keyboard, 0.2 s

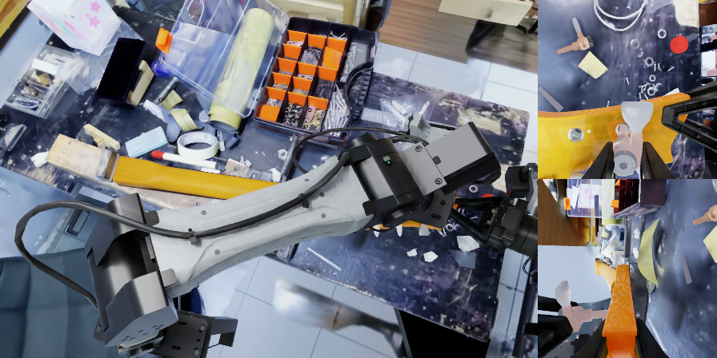R 232 602 169, -83 25 51, 28 96 -2, 15. L 174 566 175, 41 88 22, 86 -30 -41, 18. Camera 721, -9 93 35, 100 10 0

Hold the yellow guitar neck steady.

R> x10 L> x12
